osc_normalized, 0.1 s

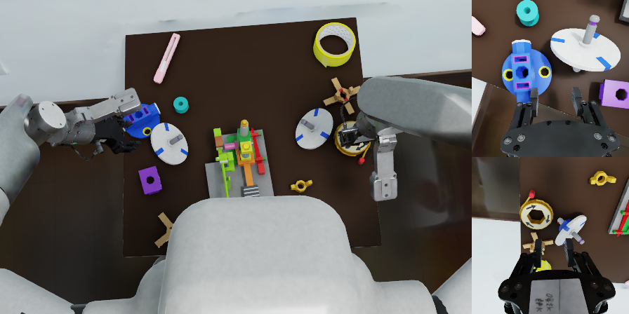R 360 -226 193, 9 -1 -100, -15 99 -2, 29. L 428 244 74, 21 -50 -84, -92 -40 0, 43. Camera 10 23 1291, 28 -1 -96, -3 -100 0

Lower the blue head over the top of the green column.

[0.000, 0.000, 0.000, 0.000, 0.000, 0.000, 0.15, 0.045, 0.003, 0.007, 0.009, -0.001, 0.020, -0.21]
